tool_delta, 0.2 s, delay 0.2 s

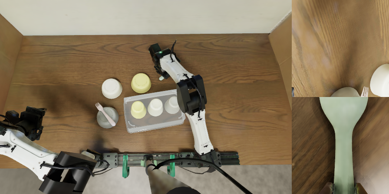R 124 894 450, 27 95 18, 65 -4 -76, 16. L -435 696 138, -3 86 51, 29 -48 83, 78. Camera 910, 0 95 32, 100 0 0

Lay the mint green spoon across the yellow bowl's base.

R522495440504501501484 L500500500500500500501
